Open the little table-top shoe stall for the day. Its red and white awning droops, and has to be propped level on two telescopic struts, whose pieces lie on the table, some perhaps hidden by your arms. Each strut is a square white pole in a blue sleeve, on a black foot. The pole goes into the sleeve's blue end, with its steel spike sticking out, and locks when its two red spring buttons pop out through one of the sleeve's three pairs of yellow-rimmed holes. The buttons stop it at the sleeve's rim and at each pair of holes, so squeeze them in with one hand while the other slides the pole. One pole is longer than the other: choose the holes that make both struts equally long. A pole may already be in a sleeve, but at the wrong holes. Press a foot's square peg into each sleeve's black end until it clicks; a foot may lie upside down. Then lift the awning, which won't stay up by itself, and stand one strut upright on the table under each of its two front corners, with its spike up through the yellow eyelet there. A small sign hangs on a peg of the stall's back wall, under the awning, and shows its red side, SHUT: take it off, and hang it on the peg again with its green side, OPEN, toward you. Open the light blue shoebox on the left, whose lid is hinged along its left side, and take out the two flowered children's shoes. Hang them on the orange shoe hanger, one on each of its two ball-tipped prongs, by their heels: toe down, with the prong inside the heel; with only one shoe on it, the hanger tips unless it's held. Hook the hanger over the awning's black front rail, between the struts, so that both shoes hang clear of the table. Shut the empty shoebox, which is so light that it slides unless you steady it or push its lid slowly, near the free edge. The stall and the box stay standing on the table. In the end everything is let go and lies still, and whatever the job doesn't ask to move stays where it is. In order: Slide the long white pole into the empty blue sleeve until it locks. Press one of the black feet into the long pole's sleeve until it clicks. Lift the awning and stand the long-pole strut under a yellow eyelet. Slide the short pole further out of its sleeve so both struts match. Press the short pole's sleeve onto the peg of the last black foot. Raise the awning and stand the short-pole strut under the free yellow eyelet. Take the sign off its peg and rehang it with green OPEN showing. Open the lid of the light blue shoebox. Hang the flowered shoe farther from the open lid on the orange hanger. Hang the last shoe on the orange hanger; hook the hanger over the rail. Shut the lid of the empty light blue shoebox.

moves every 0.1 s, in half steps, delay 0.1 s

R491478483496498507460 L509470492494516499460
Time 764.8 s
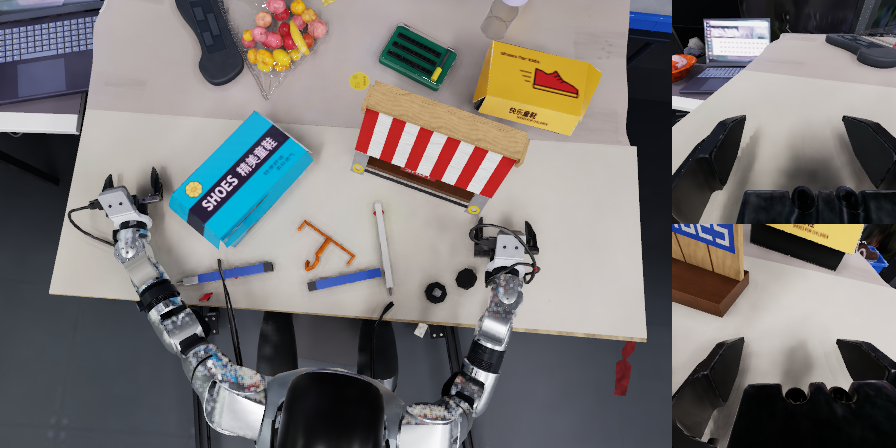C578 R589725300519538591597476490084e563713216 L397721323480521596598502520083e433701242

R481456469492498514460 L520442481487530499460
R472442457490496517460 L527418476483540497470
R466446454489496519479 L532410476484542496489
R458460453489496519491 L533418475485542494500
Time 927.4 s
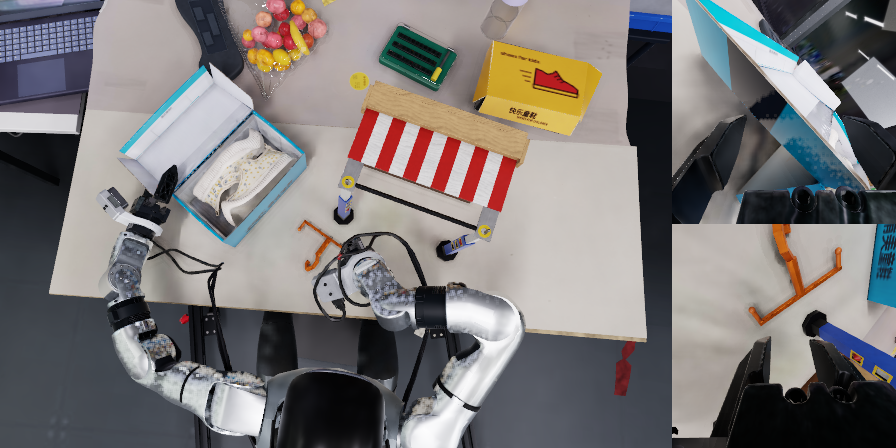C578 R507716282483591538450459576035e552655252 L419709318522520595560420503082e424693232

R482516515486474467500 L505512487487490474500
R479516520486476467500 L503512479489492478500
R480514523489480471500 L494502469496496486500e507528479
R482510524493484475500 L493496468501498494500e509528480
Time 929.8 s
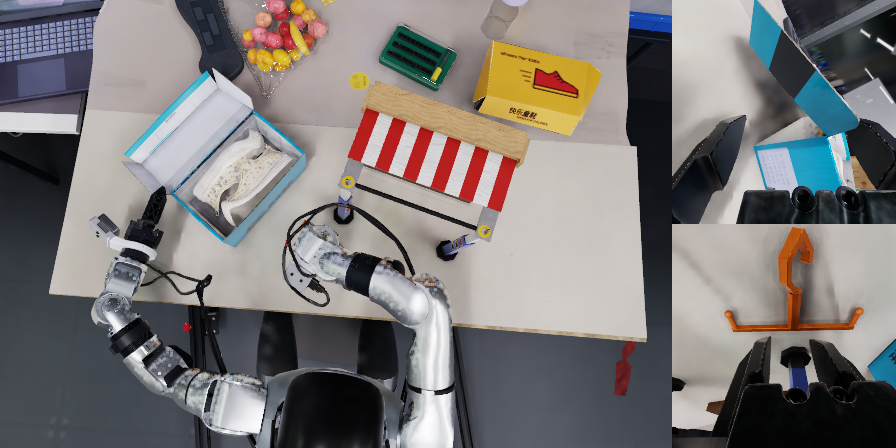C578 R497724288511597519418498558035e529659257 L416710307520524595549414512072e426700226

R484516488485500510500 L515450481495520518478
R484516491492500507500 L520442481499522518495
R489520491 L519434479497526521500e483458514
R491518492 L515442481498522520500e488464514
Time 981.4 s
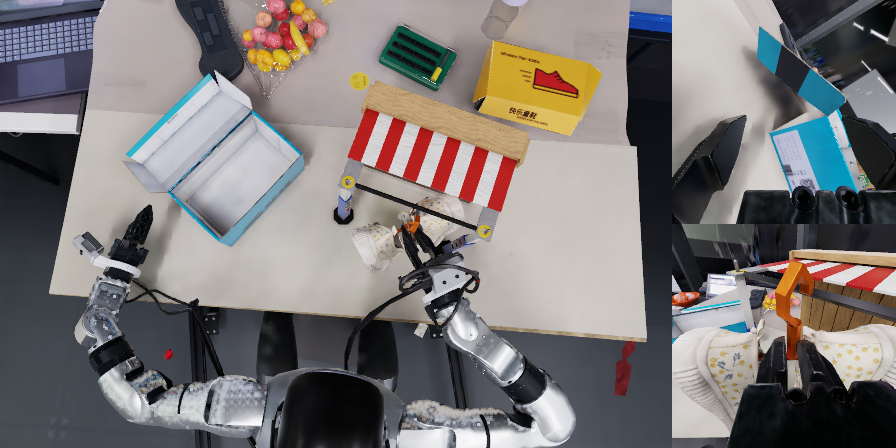C578 R530679288458513590590500543011e582680214 L409710299521521595555417506082e421693218

L502496501
hold
hold
hold
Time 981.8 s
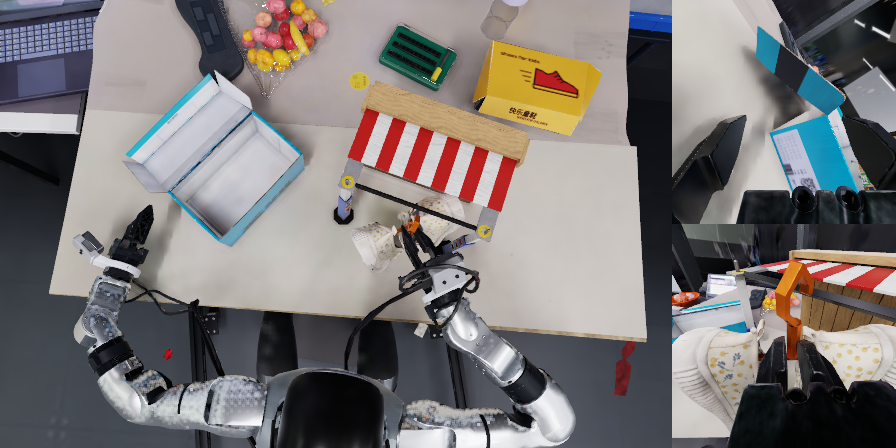C578 R530679288458513590590500543011e582680214 L409710299521522595556417506082e421693218

hold
hold
hold
hold
R501498507502506501491 L515498511499500497500
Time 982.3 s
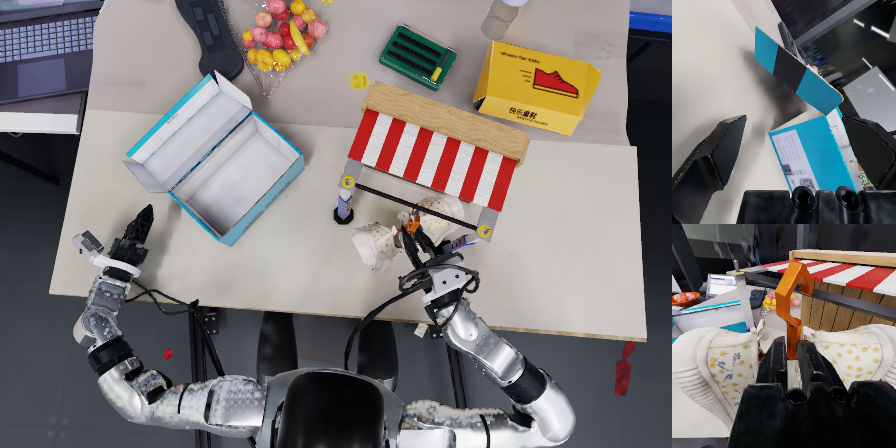C578 R530679288458513590590500543011e582681215 L409710299522521595556417506082e421693218

R501498514502510501491 L527494522
R501498519502510501491 L536492530498500495500
R504504518501508498491 L535494531497498494500e517532523
R506504517499506497491 L531500531496498495500e518534529
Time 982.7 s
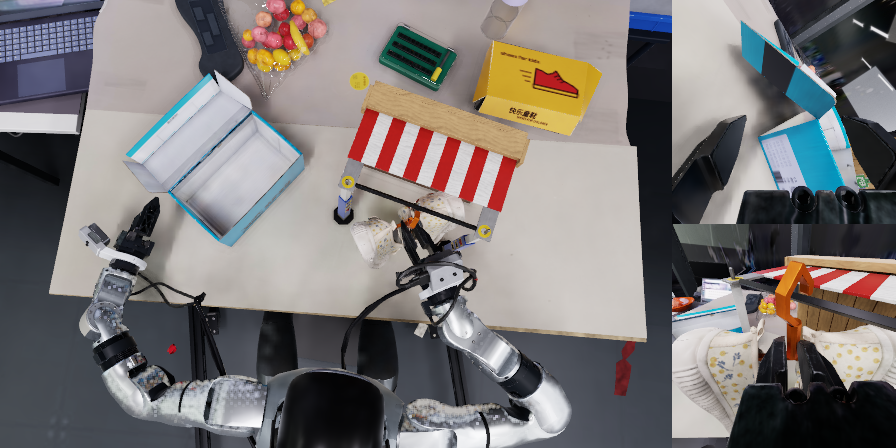C578 R530678290461511592592500539011e581682217 L414708303522521595555416506082e422694220

R508502518499506497491 L523504529
R508500518 L509508528
R506502517500504500491 L507512532
R504506514 L505518532e512508539
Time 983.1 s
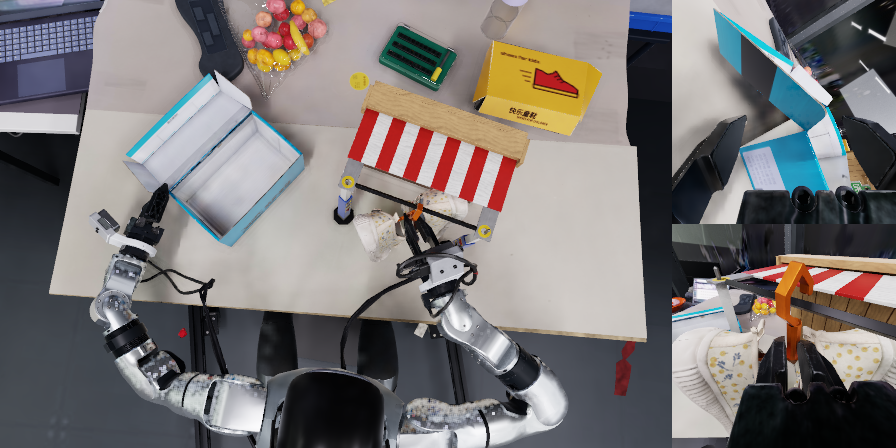C578 R532678294466512593594500535011e581683220 L418708310522521595553415506082e425698226

R500508509 L505514532e514506540
R500508504 L505514528
R499504502 L503518523
R497502501 L507516520
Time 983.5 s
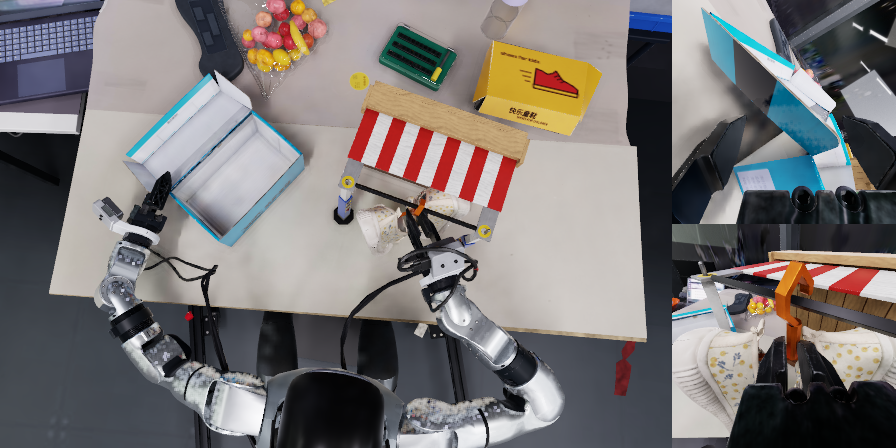C578 R533680295467512594594499533011e580684220 L418708315521521595553416507082e427699232

R497498501 L506512515
L505508512
L504506514
R496498500 L506504517
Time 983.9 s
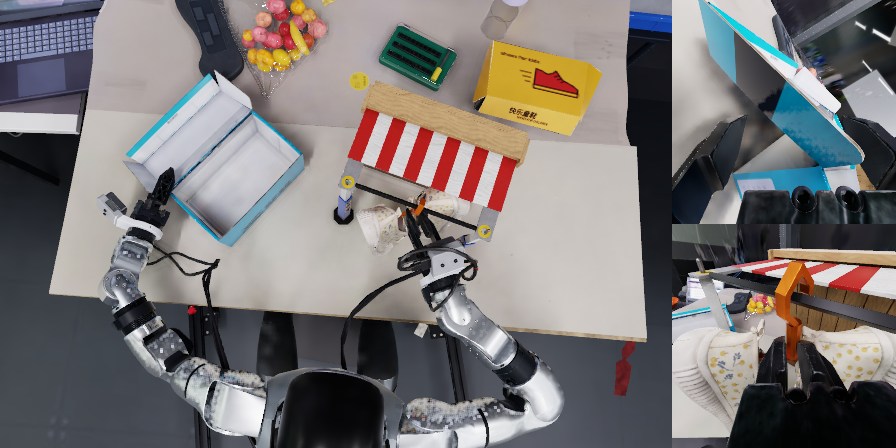C578 R533680295467512594594500534011e580684220 L419710318522522595553415507082e427698234

L505506519
L504504514
R498496499 L503504506
R498496499 L503502502
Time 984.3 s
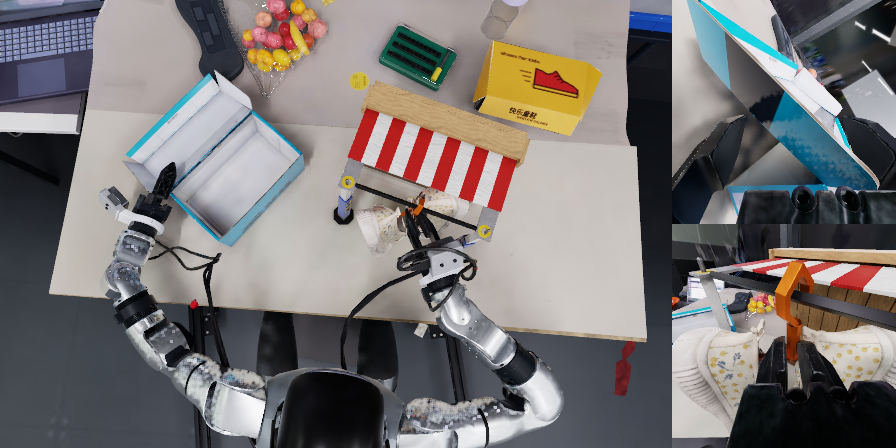C578 R532680295466512593594500534011e580684221 L419710320522522595553415508082e428697236

L503500502
L503500502
L503500502
L503500502
hold
